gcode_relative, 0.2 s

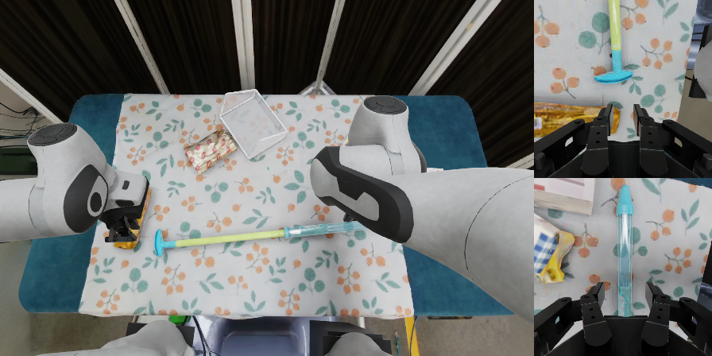R 367 -206 121, -27 -4 -96, -95 -15 27, 50. L 275 327 124, -27 -3 -96, -96 -10 27, 25. Camera 151 -12 834, 37 2 -93, 6 -100 1

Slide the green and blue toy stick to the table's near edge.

T1 G91 G1 X-3.2 Y4.1 Z-9.1 A0.0 B-0.1 C-0.1 S50.0
T2 G91 G1 X-0.2 Y0.3 Z0.3 A0.0 B0.0 C0.0 S25.4
